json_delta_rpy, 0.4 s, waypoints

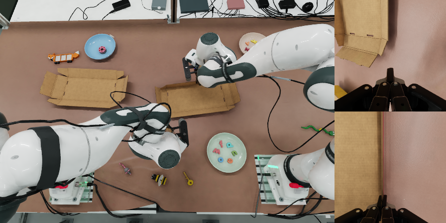R 484 -136 35, 0 0 -100, 99 12 0, 4. L 213 57 91, 54 6 -84, -83 -11 -54, 0. Camera -12 26 938, 33 2 -94, -1 -100 -2

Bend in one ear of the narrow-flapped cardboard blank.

{"right": {"position": {"x": -2.0, "y": -0.9, "z": -0.9}, "rotation": {"roll": -0.1, "pitch": 0.4, "yaw": -0.1}, "grip": 0.00}, "left": {"position": {"x": 19.5, "y": -7.6, "z": -44.8}, "rotation": {"roll": 0.1, "pitch": -0.1, "yaw": 0.4}}}
